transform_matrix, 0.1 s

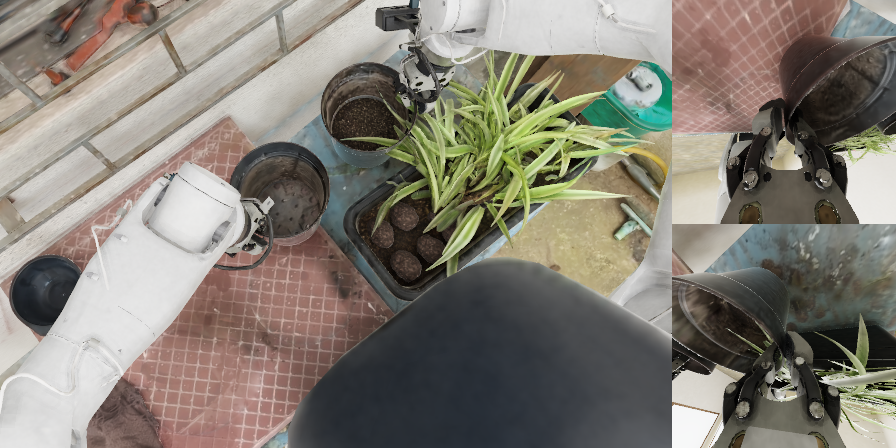R 446 -345 155, 2 22 -98, -36 -91 -21, 5. L 426 -12 156, 1 -21 -98, 33 -92 21, 5. Camera 191 12 1040, 18 -14 -97, -62 -79 0
right matrix: 0.931 -0.364 0.023 0.446 -0.360 -0.907 0.219 -0.345 -0.058 -0.212 -0.976 0.155; gripper: 0.005
left matrix: 0.943 0.332 0.011 0.426 0.327 -0.920 -0.215 -0.012 -0.061 0.206 -0.977 0.156; gripper: 0.005

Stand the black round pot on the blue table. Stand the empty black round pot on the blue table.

right matrix: 0.914 -0.404 0.033 0.440 -0.402 -0.891 0.210 -0.403 -0.056 -0.205 -0.977 0.153; gripper: 0.000
left matrix: 0.935 0.354 0.026 0.441 0.351 -0.912 -0.214 -0.065 -0.052 0.210 -0.976 0.154; gripper: 0.000
